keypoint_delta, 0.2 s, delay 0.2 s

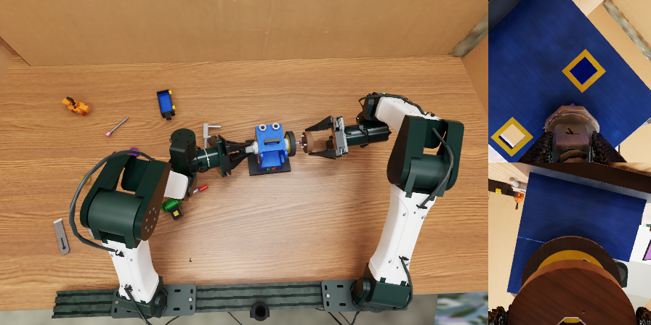R 190 695 335, -97 25 -5, 11 23 -97, 60. L 12 696 313, 93 18 33, -12 -69 72, 18. Camera 785, 1 93 37, 100 -1 0

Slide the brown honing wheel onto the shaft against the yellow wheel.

R492501499505511460497492539 L504501500501507493499493508
